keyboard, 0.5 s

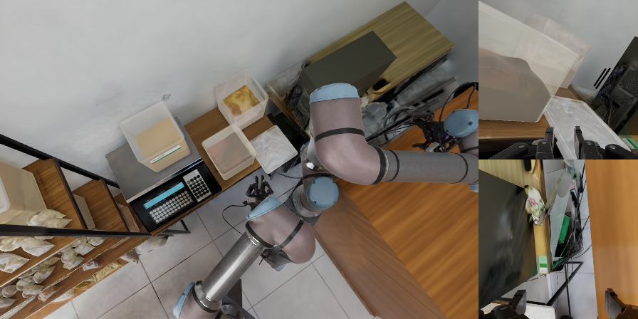R 655 890 373, -27 91 31, 41 40 -82, 88. L 102 1204 270, 6 28 96, 90 -44 6, 26. Camera 1268, 0 96 29, 100 0 0

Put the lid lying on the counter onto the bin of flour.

L> d13 f18 s2 i2 q1 l20 x1
